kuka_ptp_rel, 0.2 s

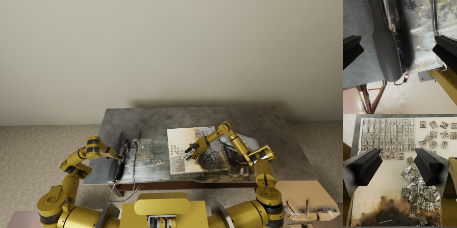R joints -41 53 60 -83 78 94 -52, 448 -161 108, -5 54 -84, 100 7 -1, 49. L joints 25 60 -44 -113 -68 124 -67, 416 358 136, 17 -4 -98, -22 -98 0, 91. Camera -122 -19 1255, 65 -2 -76, -3 -100 1

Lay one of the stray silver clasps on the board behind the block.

R: PTP_REL {A1 0.90, A2 -1.93, A3 0.59, A4 -1.04, A5 1.25, A6 1.72, A7 0.49}
R: GRIP(90.0)
L: PTP_REL {A1 -0.71, A2 3.52, A3 3.96, A4 1.33, A5 6.05, A6 -4.89, A7 4.41}
